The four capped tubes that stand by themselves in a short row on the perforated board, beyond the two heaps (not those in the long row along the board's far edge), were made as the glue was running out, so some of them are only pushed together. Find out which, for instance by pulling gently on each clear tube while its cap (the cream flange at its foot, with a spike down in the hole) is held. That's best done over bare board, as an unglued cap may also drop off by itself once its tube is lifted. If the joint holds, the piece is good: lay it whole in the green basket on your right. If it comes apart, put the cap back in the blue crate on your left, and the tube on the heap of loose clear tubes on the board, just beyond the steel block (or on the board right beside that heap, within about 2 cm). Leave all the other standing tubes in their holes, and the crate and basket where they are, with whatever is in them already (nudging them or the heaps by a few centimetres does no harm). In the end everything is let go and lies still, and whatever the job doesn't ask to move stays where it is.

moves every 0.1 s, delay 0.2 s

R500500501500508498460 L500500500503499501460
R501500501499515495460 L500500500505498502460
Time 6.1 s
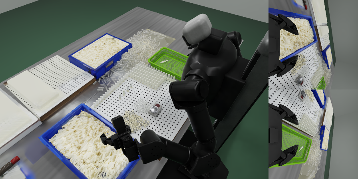C546 R600712552421558520525501597093e666694458 L465712381461557572588502547093e572696339

R498498497500511496460 L499500499506497501460
R497498498501506498460e506494493 L499500499505497501466e510495497
R499500499500503500473e508494497 L499500499503498501480e508493493
R500500498500500499483 L502503497500499500489
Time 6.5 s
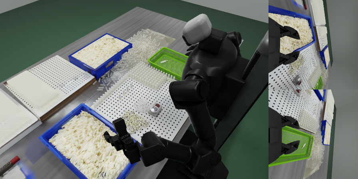C546 R601712553428561532540500592052e665694456 L465711381458551575587500549051e574696341

R500499500500500499493
hold
hold
hold
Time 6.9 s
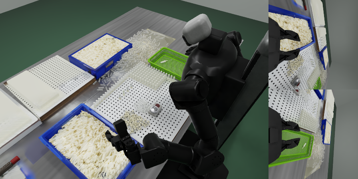C546 R600712552428562533542500591031e667693455 L465712381456550575587500550037e576695340

L498501502501501500500e497501500
L495504511503503500500e491504502
L490509524506505499500e484509506
L486514538508508499500e476513510
L483517551510511500500e468516514
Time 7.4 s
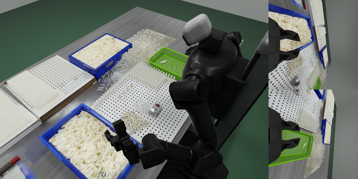C546 R600712552429562533542500591031e667693455 L463713385459547578588498547037e572697342

L483519564511514500500e462517518
L485521574511517499500e456516521
L489520582510519499500e451514523
L493520587508521500500e449510525
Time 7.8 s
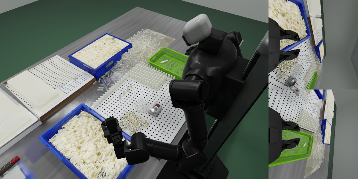C546 R600712552429562533542500591031e667693455 L458720404472537588594493533037e561702347

L500520589505522501500e447506526
L506521585503523502500e447501527
L511521578500524502500e447497527
L513523567497523503500e448492526
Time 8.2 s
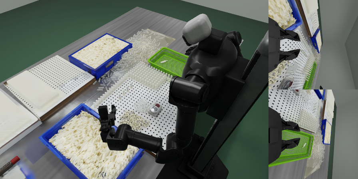C546 R600712552429562533542500591031e667693455 L456728438498528596600493504037e542705356

L513524555495521504500e452488524
L512527541492519505500e457486522
L510527527491517505500e461484519
L506524516491515505500e466483516
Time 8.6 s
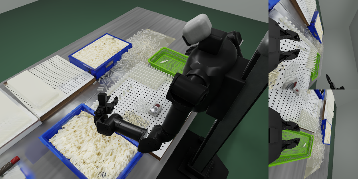C546 R600712552429562533542500591031e667693455 L461738462525533591597497474037e523702366

L502523507491512505500e471484514
L499518501492509504500e477486511
L499513498494507503500e483489508
L498508498496504502500e490493505
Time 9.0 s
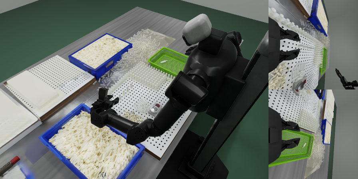C546 R600712552429562533542500591031e667693455 L464747468539545580590500456037e510696372

L499504499e495497503
hold
hold
hold
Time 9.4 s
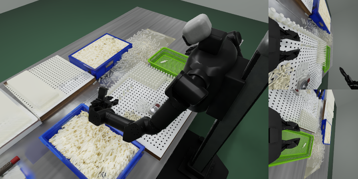C546 R600712552429562533542500591031e667693455 L463750467541550576588500452037e507694374

hold
R498501500e498501498
R492502502500500502500e496503500
R481503503500500505500e493505502
R472506504499500507500e490507504
R462507504499499509500e487510506
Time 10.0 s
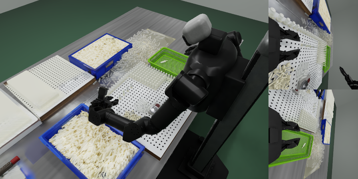C546 R598712553428561533542500591031e666694456 L463750467541550576588500452037e507694374

R453507504499499510500e484511509
R444507502498499511500e482513511
R435506500497499512500e479513513
R428504497497498513500e476514515
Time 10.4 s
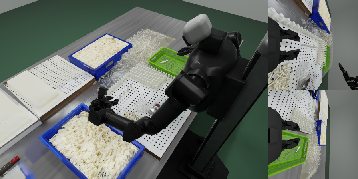C546 R579715556420550533541506591031e659698459 L463750467541550576588500452037e507694374

R422502493496498513500e473514515
R417500488495498512500e471513516
R413497481495498512500e469512517
R411495474494498511500e468510516
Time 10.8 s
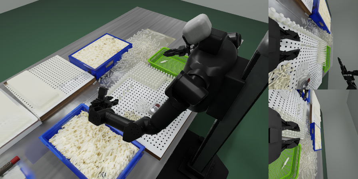C546 R549716555412537531539517591031e650703465 L463750467541550576588500452037e507694374

R410496466493497509500e467509517
R411494459493496508500e466507518
R415495452493496506500e466505518
R420497446493496503500e466503517
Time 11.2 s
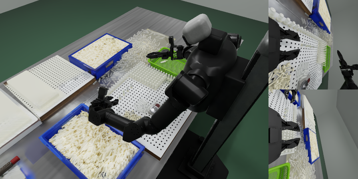C546 R514714544408527527535530589031e637707472 L463750467541550576588500452037e507694374

R426500440494496500500e465501517
R434503436495496498500e466499516
R443507433497495496500e468498516
R453512433498495493500e469496515
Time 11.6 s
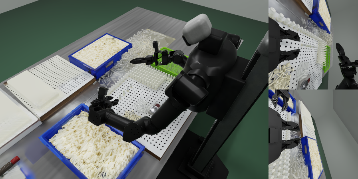C546 R485714523407529522532538587031e624707479 L463750467541550576588500452037e507694374

R463517435500496491500e470495515
R473521440502497490500e472494514
R482526445504497489500e475493513
R490528453505498489500e476492512
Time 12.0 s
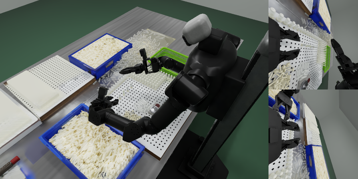C546 R470720501409538518533536588031e613706484 L463750467541550576588500452037e507694374

R497529462506499489500e479492512
R502530469508500488500e480492511
R506529477509500489500e482492510
R508526484509500490500e485493509
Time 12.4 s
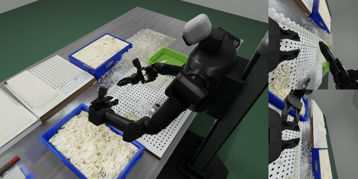C546 R467731484417551521537523590031e605703489 L463750467541550576588500452037e507694374

R510524491508501491500e488493507
R510520495507501493500e490494506
R509516498506501494500e492495506
R507512500505501495500e494496504
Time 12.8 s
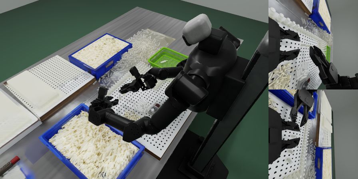C546 R471741478425559529541508591031e599700492 L463750467541550576588500452037e507694374

R503506501503500498500e496498502
R501503500e499499501
hold
hold
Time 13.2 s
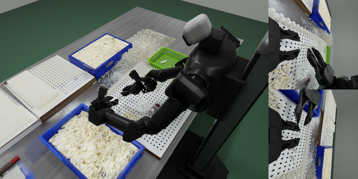C546 R474745478428562533542500591031e597699494 L463750467541550576588500452037e507694374

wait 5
R496509501e496500497
R488528505e491500492
R484542507e488500487
R489537506e489499488
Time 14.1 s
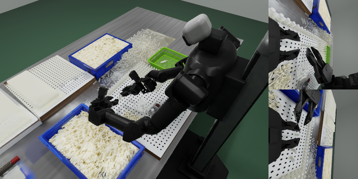C546 R471750479428561532542501591031e596699493 L463750467541550576588500452037e507694374

R496518502e494499494
R499503500
R499498499
R499499499
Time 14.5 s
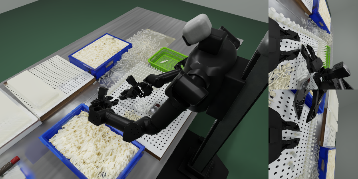C546 R469759481428562533542500591031e593699490 L463750467541550576588500452037e507694374

R499499499
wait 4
R500499499500500500476
R500499500500500500476
R500500500500500500483
R500500500500500500494
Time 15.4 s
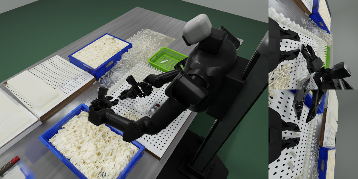C546 R468759481428562533542500591014e593699490 L463750467541550576588500452037e507694374

R500500500500500500494
R500500500500500500494
R500489500
R500478500
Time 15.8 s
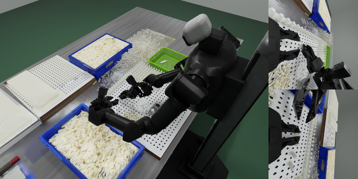C546 R468759481428561533542500591014e593699490 L463750467541550576588500452037e507694374

R498466501
R499463502
R498475502e495493513
R498491502e496494509
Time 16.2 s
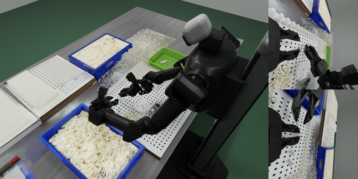C546 R469748480429562533541500591014e593698493 L463750467541550576588500452037e507694374

R501501502
R501502502
R501502502
R501501502
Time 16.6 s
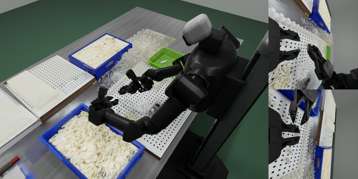C546 R468745480428561532541501591014e592696495 L463750467541550576588500452037e507694374

R501501502
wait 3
L506510516e501501513
L520527545e504503537
L529530555e506503544
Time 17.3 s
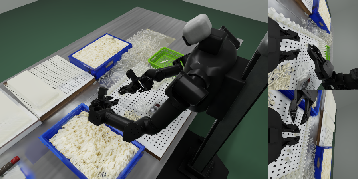C546 R468746480428561533542500591014e592696495 L463751468541550576588500452037e507694376

L521515533e504501526
L505503509
hold
hold
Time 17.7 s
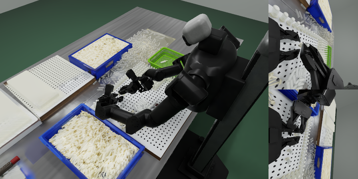C546 R468746481428561533542500591014e592696495 L471759482542550576588500452037e508695386

hold
L499500500500500500463
L500500500500500500463
L500500500500500500474
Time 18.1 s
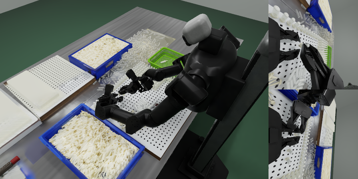C546 R468746481428561533542500591014e592696495 L471759482542550576588500452032e508694386

L500500500500500500493
hold
hold
hold
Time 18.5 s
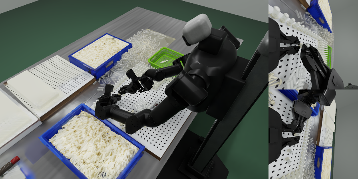C546 R468746481428561533542500591014e592696495 L471759482542550576588500452004e508694386

R500499500
R500497500
R500496500
R500495499
R499494499e495494508
R499495499e494493509
R498496500
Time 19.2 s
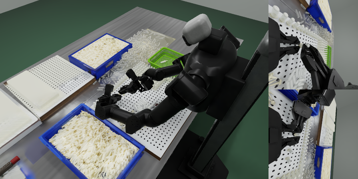C546 R469745480429562533542501591014e592696496 L471759482542550576588500452004e508694387

hold
hold
hold
R500488499 L497493494
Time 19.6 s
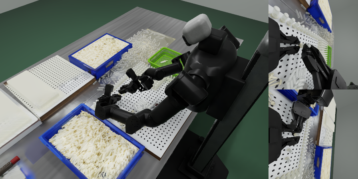C546 R468744481428562533542500591014e591694498 L471759482542550576588500452004e508694386

R500477500 L494487488
R498468500495500497490 L490479481
R498467500491500493490 L488476477
R495475502494501497490e488487510 L492484485
R495487501e494493507 L498494495
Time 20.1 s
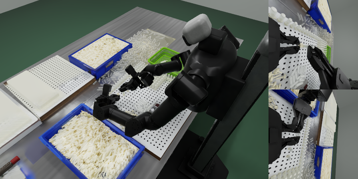C546 R470736480433569528542503591014e589692500 L467752476542550576588499452004e508695381

L503500500
hold
hold
hold
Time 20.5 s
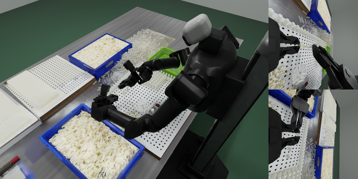C546 R468733480433569528542505590014e587690502 L466751474541550576588500452004e508695378

R505505496498500498490e503503498
R521517485493500494490e512512491
R540531471486500489490e525524481
R557539459481500486490e536531471
R567539458479501485490e544532466
R570534461479501485490e547528463
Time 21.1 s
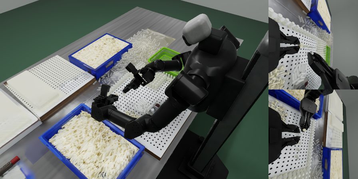C546 R483743471443581516543513589014e595697495 L466751474541550576588500452004e508695378

R565527469481501487490e545522464
R553519478485502491490e539515470
R534512488491502494490e526508481
R515505495496501497490e511503491
